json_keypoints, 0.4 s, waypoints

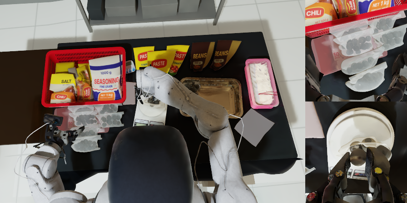R 505 -17 89, 6 0 -100, 0 -100 0, 25. L 355 349 195, 79 -22 -57, -25 -97 3, 120. Camera 75 -24 1262, 32 0 -95, -5 -100 -2
{"right": {"points": [497.4, -16.4, 208.7, 505.1, 5.6, 88.9, 505.2, -39.3, 89.0]}, "left": {"points": [259.9, 376.1, 262.7, 337.6, 281.6, 196.8, 372.8, 417.3, 192.9]}}

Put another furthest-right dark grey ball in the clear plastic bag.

{"right": {"points": [497.6, -16.7, 204.8, 505.1, 4.0, 84.9, 505.1, -39.2, 85.2]}}
